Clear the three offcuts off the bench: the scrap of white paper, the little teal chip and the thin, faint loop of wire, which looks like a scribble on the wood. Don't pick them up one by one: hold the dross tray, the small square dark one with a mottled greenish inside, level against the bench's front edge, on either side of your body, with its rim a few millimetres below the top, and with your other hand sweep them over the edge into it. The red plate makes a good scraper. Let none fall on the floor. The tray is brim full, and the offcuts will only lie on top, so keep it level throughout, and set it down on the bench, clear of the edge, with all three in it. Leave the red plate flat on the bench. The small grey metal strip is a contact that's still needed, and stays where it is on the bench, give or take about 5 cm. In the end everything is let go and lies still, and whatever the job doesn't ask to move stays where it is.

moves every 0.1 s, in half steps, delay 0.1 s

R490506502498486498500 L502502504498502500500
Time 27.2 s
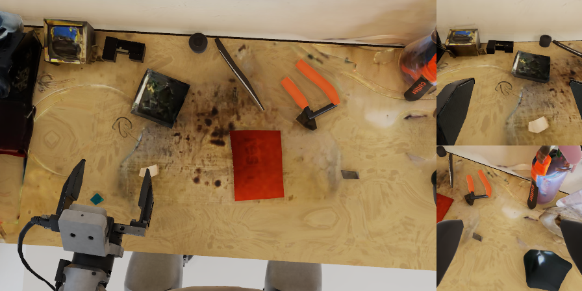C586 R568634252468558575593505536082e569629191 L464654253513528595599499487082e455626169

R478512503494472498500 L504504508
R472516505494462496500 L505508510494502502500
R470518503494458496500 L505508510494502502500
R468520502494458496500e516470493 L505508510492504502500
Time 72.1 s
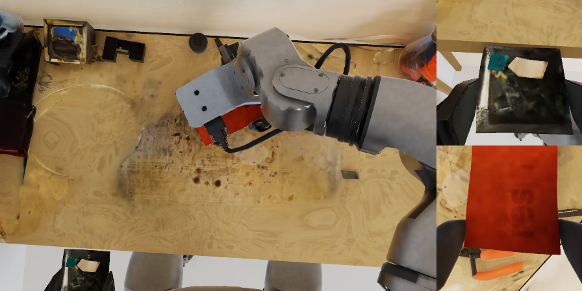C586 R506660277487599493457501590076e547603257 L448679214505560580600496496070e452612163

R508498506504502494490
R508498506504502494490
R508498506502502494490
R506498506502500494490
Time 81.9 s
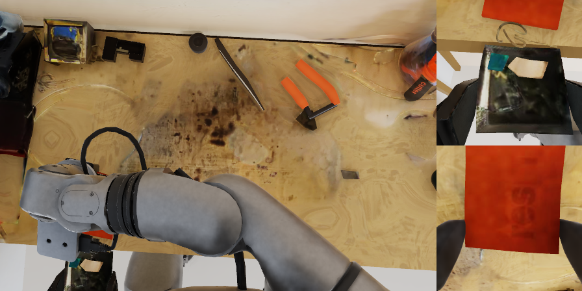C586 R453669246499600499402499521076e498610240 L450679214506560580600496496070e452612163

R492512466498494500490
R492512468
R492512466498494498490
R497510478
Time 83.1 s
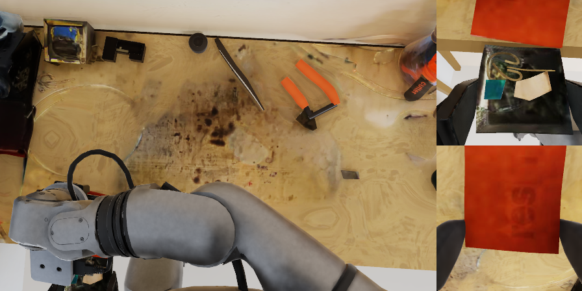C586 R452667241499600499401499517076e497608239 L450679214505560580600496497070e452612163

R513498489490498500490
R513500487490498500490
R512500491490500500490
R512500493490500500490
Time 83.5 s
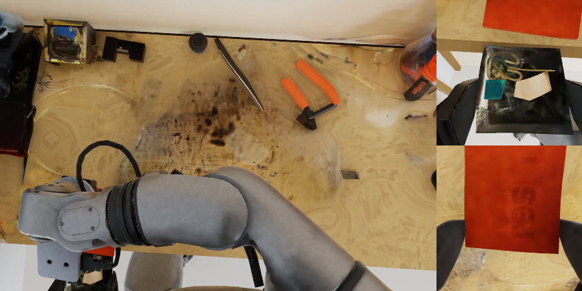C586 R455666242499600497401499515076e500608243 L450679214505560580600496497070e452612163

R511500489490500500490
R509502488490500500490
R509502488490500500490
R509502488490500500490e506492508
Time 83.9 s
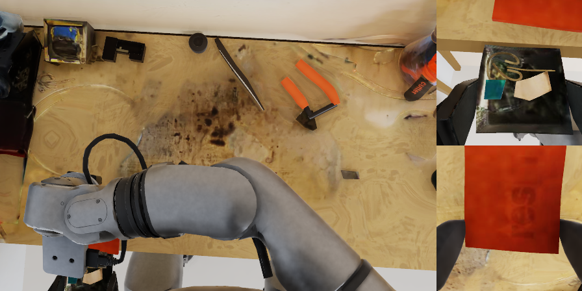C586 R456666242499600496401499515076e501607245 L450679214505560580600496497070e452612163

R509500488490500502490e508490508
R511502489490498500490
R511504489490498500490
R508502490492498500490
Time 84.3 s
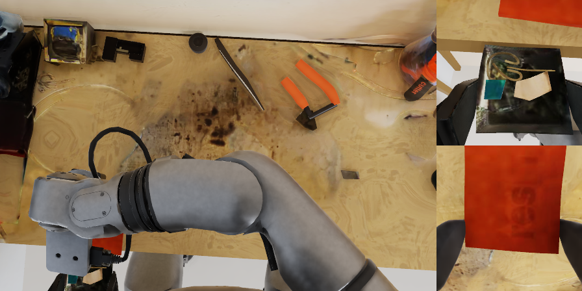C586 R457665242498600493401499515076e503605246 L450679214505560580600496497070e452612163

R510502493492500500490
R510502493492500500490
R508502492492500500490
R508502490492500500490
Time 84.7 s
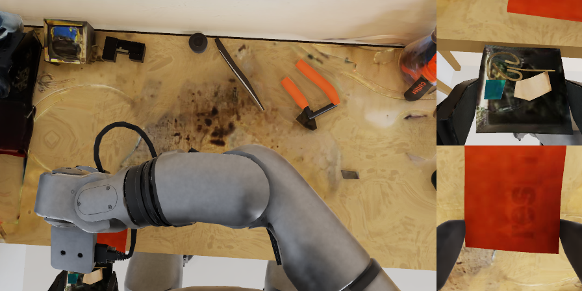C586 R459665243498600492401499515076e504605248 L450679214505560580600496497070e452612163

R505502488492500500490
R503504488492500500490
R501504488492500500490
R501504486492500500490
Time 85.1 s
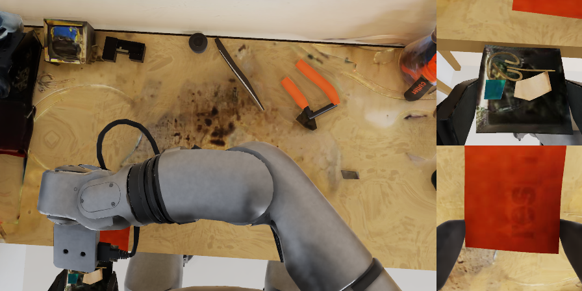C586 R459665243498600491401499514076e504605248 L450679214505560580600496497070e452612163

R503504488494502500490
R503504488494502500490
R503504488494502500490
R501504488494502500490
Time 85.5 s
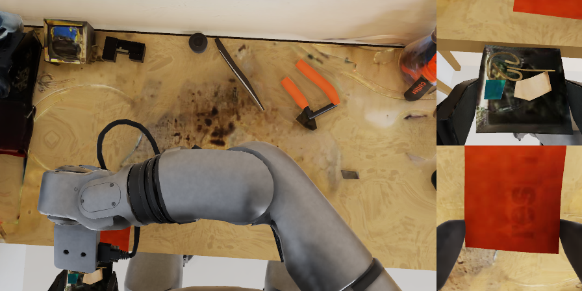C586 R459665243498600491401499514076e504605248 L450679214505560580600496497070e452612163

R501504488494500500490
R500504490494500500490
R500504490494500500490
R500504490494502500490
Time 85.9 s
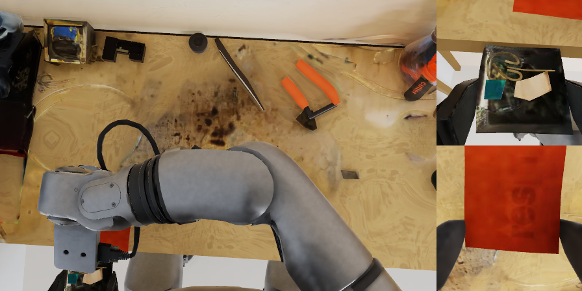C586 R459665243498600491401499514076e505605248 L450679214505560580600496497070e452612163

R501504488494502500490
R512506493490502500490 L500500498
R522508497488502501490 L500500494
R530508499486502501490 L499498488
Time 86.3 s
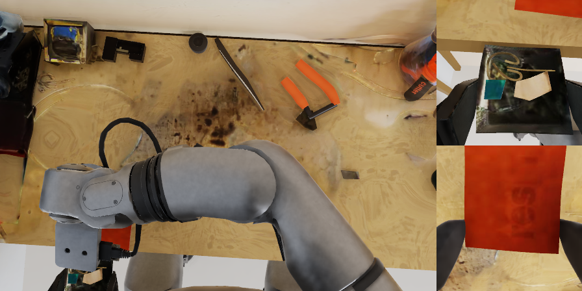C586 R461665244497599490401499516076e506605249 L450679214505560580600496497070e453612163

R532508498486500499490 L499496482502500502490
R530508495486500499490 L499488484
R530510495486500501490 L501480486
R530510495486502501490 L500472492
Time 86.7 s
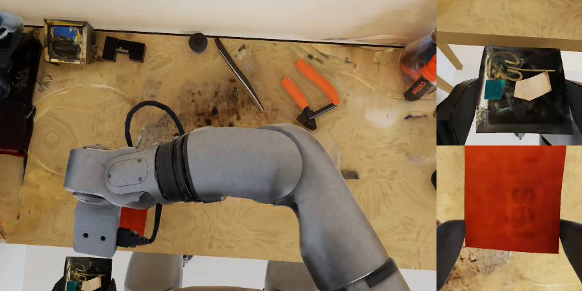C586 R467666247497599485401499517076e512605253 L449677211504560580600496498070e453610163

R530508495488502501490 L500466500
R530508495488500501490 L500464504
R530508495486500501490 L499468512
R528508495486500501490 L499470516
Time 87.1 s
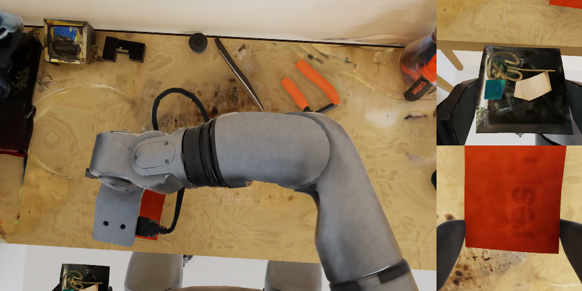C586 R472667249496598481402499518076e518606256 L450671210505559580600497496070e453605162

R528506497486500501490 L499482524
R528506495486500501490 L499490530
R528506495486500501490 L498498534
R528508495486500501490 L500500536500500502490
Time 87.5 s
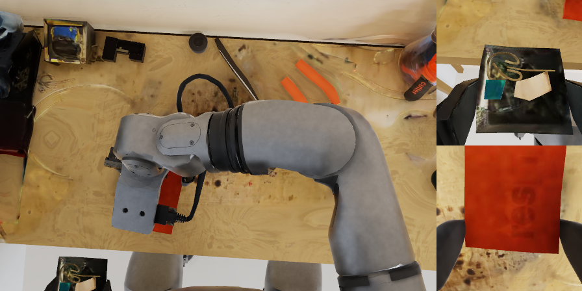C586 R477668251495597477402500519076e523606257 L450669215505559580600497496070e452603162

R528506497486502501490 L500500538
R528506497486502503490 L500500536
R528506495486502503490e534516502 L502500536
R526508495488500503490 L502500536
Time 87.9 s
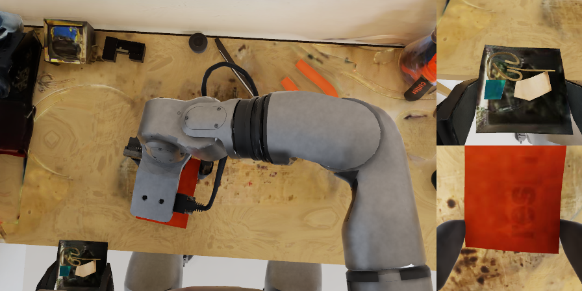C586 R483669253494596472402500522076e529607258 L450669220504560580600498497070e450604163

R522506499490498504490 L500500536502500502490
R518506501492498504490 L500500538
R516510499492500502490 L500498538
R512514499492500502490 L502498538
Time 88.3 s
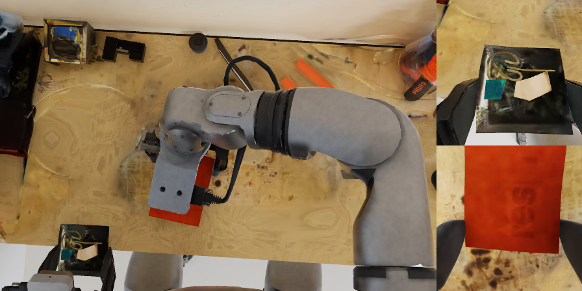C586 R487670254492595468402500522076e533609258 L450670226504560580600499497070e449607164

R510516496492500502490 L500498536
R510518496494500502490 L500498538
R508518496 L502498538502500502490
R506518494 L502498540
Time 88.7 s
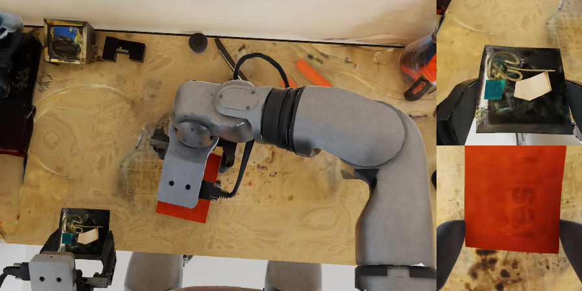C586 R489673255492594466402500522076e534611258 L450670232503560580600499497070e446611165

R506518494494500502490 L502498538
R504518492494500502490 L502498538
R504518494 L502496536
R500512492 L503496526
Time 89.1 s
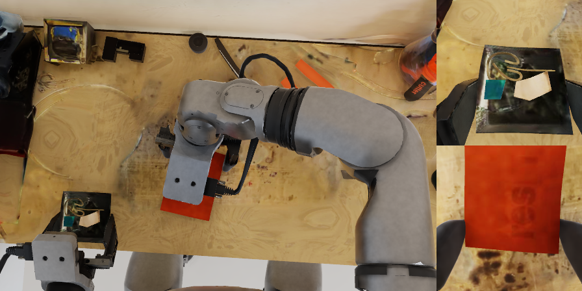C586 R490675256492594466403500522076e534612258 L450670237503560580600500497070e445614167

R500508490 L501494524
R498504490 L501494526
R498502490 L503494530504502502490
R498502490 L503494528
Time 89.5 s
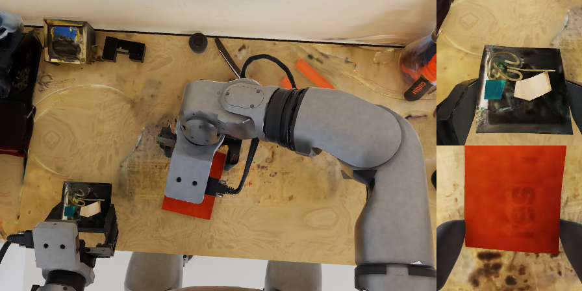C586 R490676256492594466403500522076e534613258 L450671241502560580600500497070e443617169

R498502490 L503494524
R498502490 L503494522
R498502490 L503496524
R498502490 L503496524
